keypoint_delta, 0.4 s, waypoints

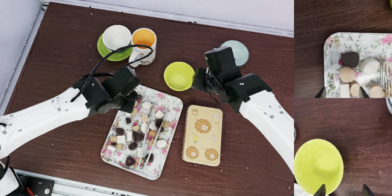R 184 657 273, -12 87 48, 96 23 -18, 49. L -68 688 209, 22 94 26, 94 -13 -33, 44. Camera 753, 0 95 30, 100 0 0

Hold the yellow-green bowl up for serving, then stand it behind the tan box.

R490556532506501499492498503 L514541496497501500506500499
